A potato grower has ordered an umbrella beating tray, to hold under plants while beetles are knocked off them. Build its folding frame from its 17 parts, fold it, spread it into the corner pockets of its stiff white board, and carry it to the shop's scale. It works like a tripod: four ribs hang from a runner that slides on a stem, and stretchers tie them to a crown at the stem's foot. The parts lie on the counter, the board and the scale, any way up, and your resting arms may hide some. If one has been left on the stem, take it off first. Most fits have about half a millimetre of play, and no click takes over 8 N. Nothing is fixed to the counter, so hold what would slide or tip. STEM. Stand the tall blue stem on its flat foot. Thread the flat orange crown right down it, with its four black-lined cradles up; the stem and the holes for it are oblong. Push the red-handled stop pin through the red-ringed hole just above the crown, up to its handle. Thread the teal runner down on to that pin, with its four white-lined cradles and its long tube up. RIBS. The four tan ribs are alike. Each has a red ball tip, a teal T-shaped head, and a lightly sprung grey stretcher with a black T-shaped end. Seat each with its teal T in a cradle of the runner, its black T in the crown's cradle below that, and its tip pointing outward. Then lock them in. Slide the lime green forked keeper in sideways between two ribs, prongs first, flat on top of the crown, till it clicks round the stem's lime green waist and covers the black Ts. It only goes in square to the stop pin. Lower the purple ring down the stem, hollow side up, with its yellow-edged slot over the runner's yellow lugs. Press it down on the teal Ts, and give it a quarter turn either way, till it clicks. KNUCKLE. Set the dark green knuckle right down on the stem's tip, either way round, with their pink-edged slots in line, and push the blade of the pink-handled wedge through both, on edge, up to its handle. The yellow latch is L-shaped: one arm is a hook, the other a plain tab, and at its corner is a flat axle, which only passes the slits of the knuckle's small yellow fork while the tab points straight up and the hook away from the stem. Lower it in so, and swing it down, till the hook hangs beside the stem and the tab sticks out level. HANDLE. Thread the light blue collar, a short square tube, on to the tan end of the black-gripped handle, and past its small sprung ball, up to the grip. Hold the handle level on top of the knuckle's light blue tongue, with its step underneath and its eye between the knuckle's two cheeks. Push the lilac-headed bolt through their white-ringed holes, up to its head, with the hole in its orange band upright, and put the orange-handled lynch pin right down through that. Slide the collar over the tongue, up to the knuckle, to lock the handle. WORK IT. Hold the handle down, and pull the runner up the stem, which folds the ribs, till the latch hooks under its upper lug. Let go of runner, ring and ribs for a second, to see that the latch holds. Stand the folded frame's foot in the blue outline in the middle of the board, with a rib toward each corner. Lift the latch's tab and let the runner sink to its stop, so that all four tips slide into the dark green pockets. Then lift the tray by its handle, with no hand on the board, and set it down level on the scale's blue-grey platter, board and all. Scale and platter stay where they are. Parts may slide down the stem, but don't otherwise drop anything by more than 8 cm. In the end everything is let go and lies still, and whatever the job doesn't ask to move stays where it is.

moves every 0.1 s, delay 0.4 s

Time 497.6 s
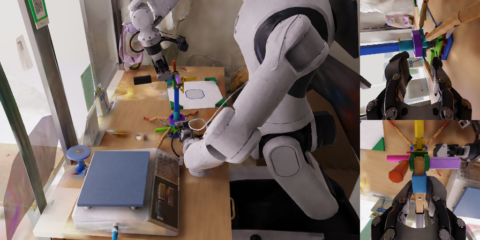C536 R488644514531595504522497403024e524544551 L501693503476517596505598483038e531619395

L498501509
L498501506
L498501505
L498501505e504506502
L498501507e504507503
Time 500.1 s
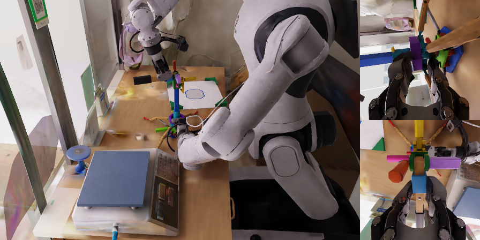C536 R488644514531595504522497403024e524544551 L497694513479518596504598483027e530623401

L499472501
L499472501
L500471501
L500471501
L499477501
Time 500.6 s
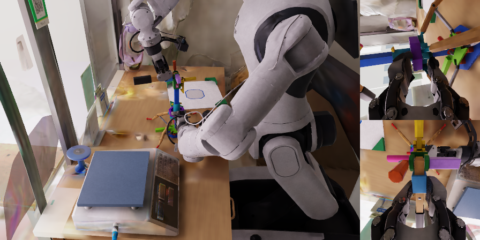C536 R488644514532595504522497403024e524544551 L497684513479518596504598482027e529618396

L499483501
L499486501
L499486501
L499486501
L499485501
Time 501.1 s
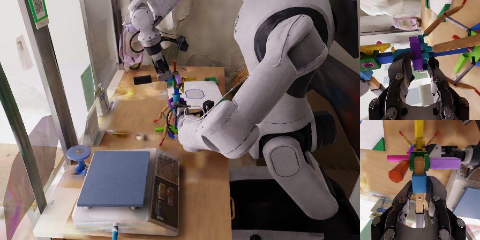C536 R488644514532595504522497403024e524544551 L497674513479518596504598482026e529612392

L499489501
L499493501
L499495501
L499495501
L499496501
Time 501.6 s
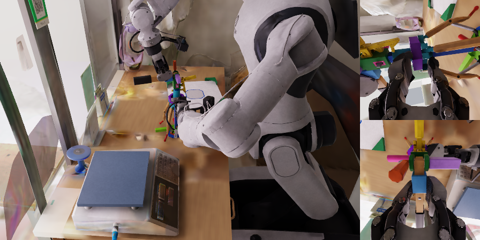C536 R488645514532595504522497403024e524544551 L497669513479518596504598482026e529610390

L499497501
L500497501
L500497501
L500498501
hold
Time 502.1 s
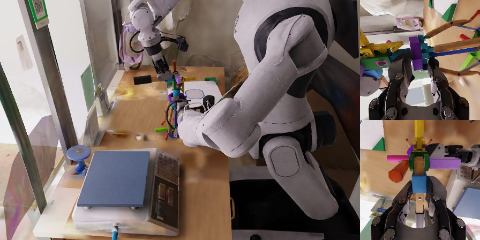C536 R488645514532595504522497403024e524544551 L497668513479518596504598483026e529610390

hold
L500499501500500500514
L500499501500500500512
L499500500500500500508
L499503499
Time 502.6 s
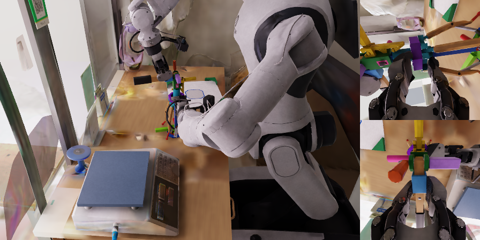C536 R488645514532595504522497403024e524544551 L497668513479517596503598483026e529610390

L500503499
L500503499
R501501499500500500516 L501502491
R501501499500500500516 L503500484
R498494499500500500512 L506499476
R495488499 L508500474
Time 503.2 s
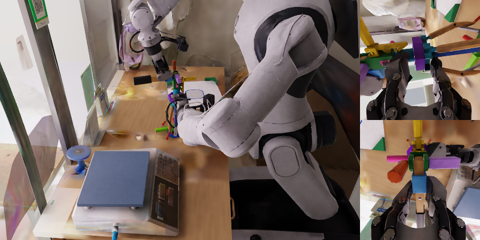C536 R488645514531595504522497403024e524544551 L497667513479516596503599484037e529609389

R494487499 L508502475
R496492499 L505502485
R495490499 L504504493
R495487500 L504504497
R493486500 L503504497
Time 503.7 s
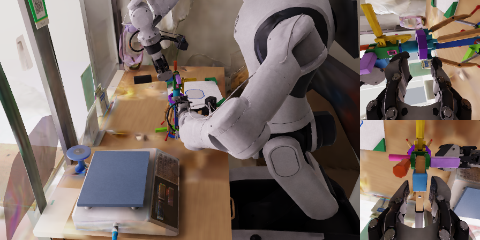C536 R488643514532595504522497403039e524544551 L499665505479516596502599484037e533606384

R494489500 L503505498
R495491499 L503505498
R496492499 L502503498
R496491500 L502502498
R496491500 L501502499
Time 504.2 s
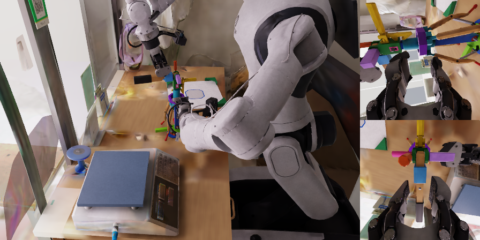C536 R486638514532595504522497403039e525543551 L499664503479516596502599484037e534605382

R496492500
R497495500
R498497500
R499497500
R499497500
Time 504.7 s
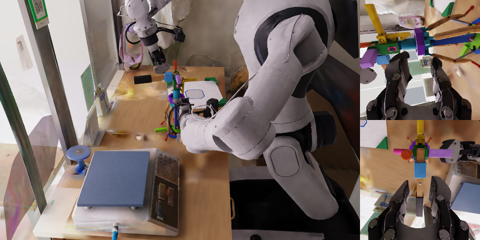C536 R485635513532595504522497403039e525543550 L500665502479517596503599484037e535604382

R499498500
hold
hold
hold
hold
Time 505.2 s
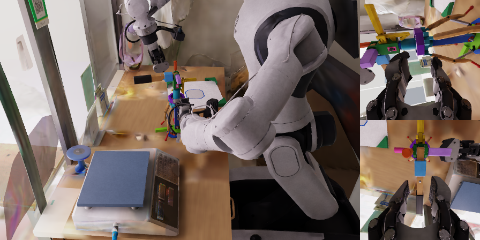C536 R485634513532595504522497403039e526542551 L500665502479517596503599483037e534604382

R505491508500501501500 L490492501502500500500
R510483516499501503500 L480484501503500500500
R513481523499501504500 L471478502504500502507
R516483527500501504500 L470476502505500502507
R516485527500502503500 L471478502505500501500
R517487529500502503500 L471478501505500501500
R518490531500501503500e528479518 L470477501505499501500
R518491530499501503500e528481516 L470477501504499501500
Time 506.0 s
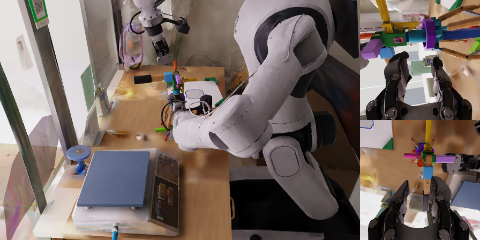C536 R489629520528596503522497402039e532534557 L493660503480512597504599488041e533603383

R517492530500502503500 L471477502504500501500
R518493531500502502500 L470476502505500501500
R518494530500501502500 L471477502505500501500
R518495530499501503500 L482486501
R519496530499501503500 L493495500
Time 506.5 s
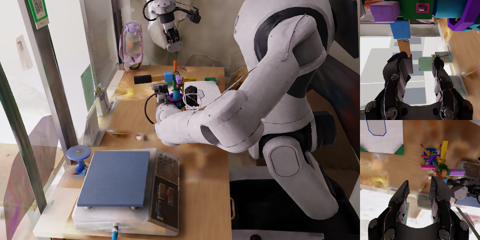C536 R497623535523597502520498402039e545525568 L479649503480504598504600496043e529602386

R518496530
R518497530500501502495e529494514
R519497531500502503495e532495514
R518497530500502503500
R518499529499502502500
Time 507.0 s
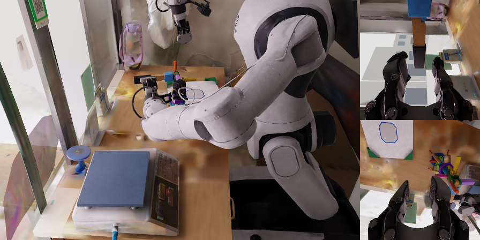C536 R507620550519598502519498402039e558520578 L470643504480499598503600501043e526602388

R519500530499501502500
R518500529499501503500
R518500528499502503500
R519501529499502503500
R519502529499502502500e531503505
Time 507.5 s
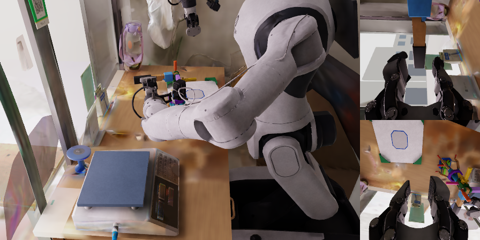C536 R516619566515599502518499402034e573519586 L470643504480499598503600501043e526602388

R519503529499502503500e530504503
R518504530500502503500
R517504525499502503500
R510503515
R508504512499501502500
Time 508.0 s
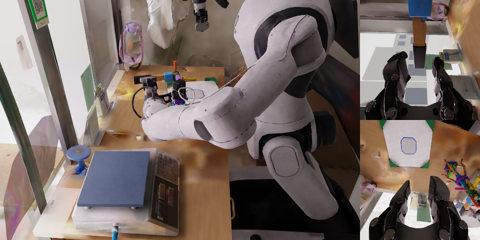C536 R525620581510599501517499401034e589521592 L470642504480499598503600501043e526602388

R508506513500501502500
R508506512499501502500
R507505509
R506504507499501502500
R504503505
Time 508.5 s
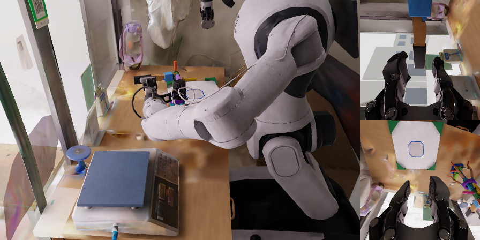C536 R531621592506600501515500401034e599524594 L470642504480499598503600501043e526602388

R504503505
R503503505
R503503504500501501500
R503503504
R503502503
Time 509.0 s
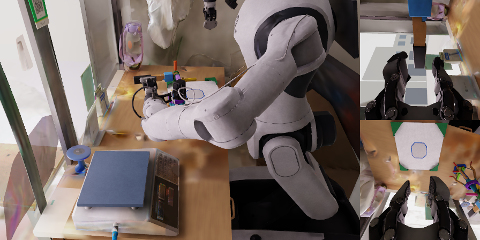C536 R534623596503600500515499401034e604526594 L470642504480499598503600501043e526602388

R501501501
hold
hold
hold
L499499508
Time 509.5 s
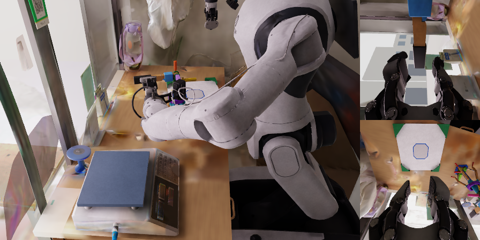C536 R536624598502600500514500401034e606526594 L470642504480499598503600501043e526602388

L498499514
L498499514
L497500511
L497500509
L498500508
L499501504
L499501504
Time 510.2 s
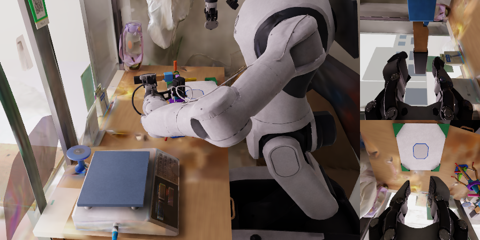C536 R536624598502600500514500401034e606526594 L469642509480499598503600502043e524603391

L498501505
L499501507
L498501506
L499500504
L499500501499500501469
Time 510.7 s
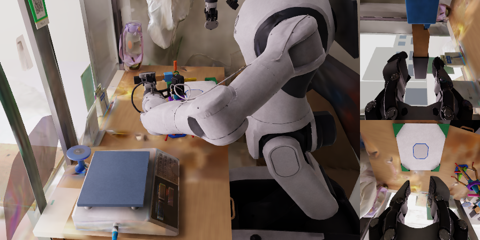C536 R536624598502600500514500401034e606526594 L469642512480499598503600502043e523603393

L500500500499500501469
L500501500500500500480
L500499500500500500483
L500499500500500500484
L500499500500500500484
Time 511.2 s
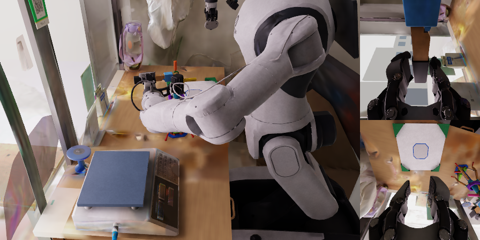C536 R536624598502600500514499401034e606526594 L468642514480500598502600501031e522604394

hold
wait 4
L500495500
L500490500
L500486500
L499485500
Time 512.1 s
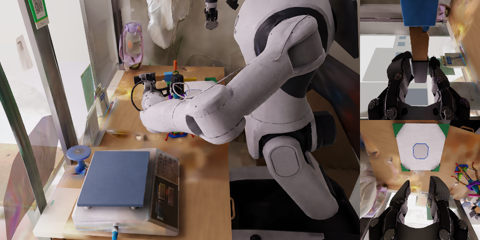C536 R536624598502600500514499401034e606526594 L468642514480500598502600501030e522603394

L499490500
L499496500
hold
hold
hold
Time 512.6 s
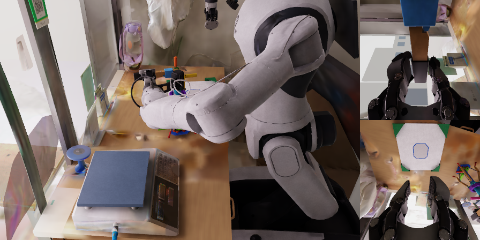C536 R536624598502600500514499401034e606526594 L468638514480500598503600500030e522601393

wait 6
L501497502
L503493503
L509488510
L513485515
L518486524
L518488531
L516490528
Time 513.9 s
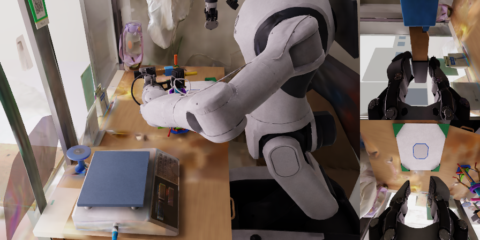C536 R536624598502600500514499401034e606526594 L469636515480500598503600500030e522601393

L513492528501503501490
L511494532
L511494536
L510495537500502501490
L509496537
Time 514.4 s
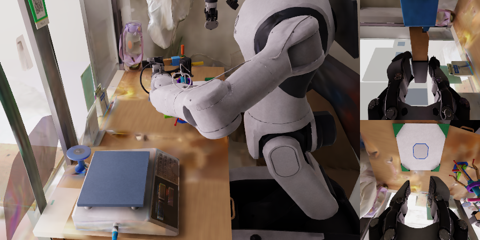C536 R536624598502600500514499401034e606526594 L476631527480500598503600501030e519601397

L507497537
L507498537500502501490e488500532
L506499537e489500533
L506500536
L507502536
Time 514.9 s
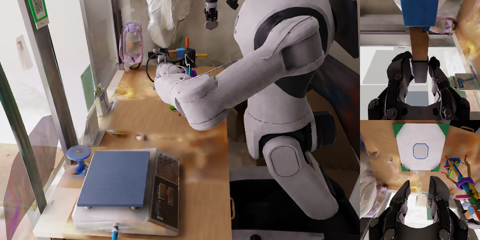C536 R536624598502600500514499401034e606526594 L480629544482500598502600500030e513604409

L507503537500502501490
L507503537
L507504536
L507504536
L508505537
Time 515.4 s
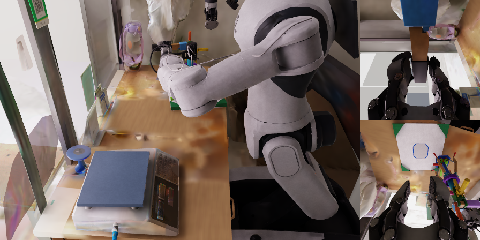C536 R536624598502600500514499401034e606526594 L483630563484500599501600500030e509606425

L508505535500501500490
L508505530e505500531
L506505524
L505505518
L505505514
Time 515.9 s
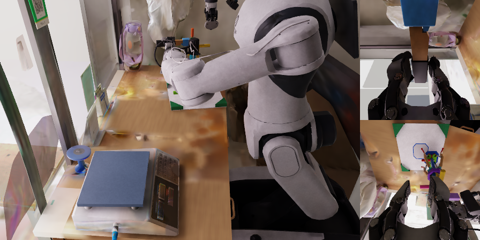C536 R536624598502600500514499401034e606526594 L487632581486500599501600500030e510608442

L505505512
L506504510
L505504509
L504504507
L504503506
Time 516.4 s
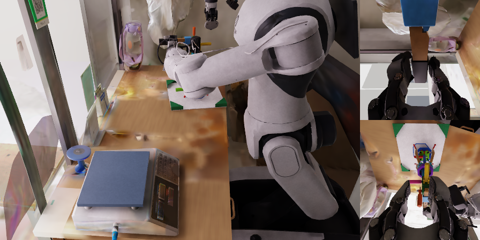C536 R536624598502600500514499401034e606526594 L489634591486500599501600500030e512609453

L504503505
L504504505
L504505504
L503503503
L503501502
